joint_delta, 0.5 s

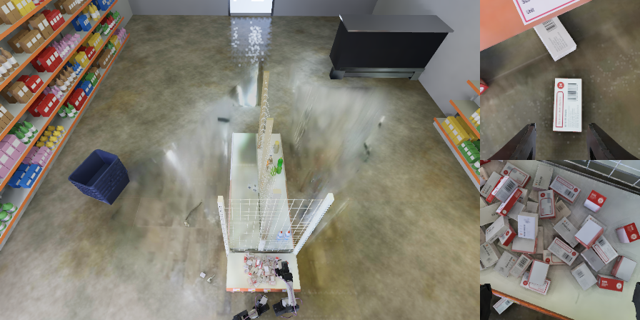R joints -13 74 89 -77 -7 -12, 277 -352 427, 48 1 -88, 1 -100 -1, 90. L joints -85 120 60 2 -24 -31, 105 -131 115, 44 -45 -78, -73 -68 -2, 32. Camera -90 180 2831, 57 -20 -79, -33 -94 0

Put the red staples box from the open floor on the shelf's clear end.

L496628491640513511535
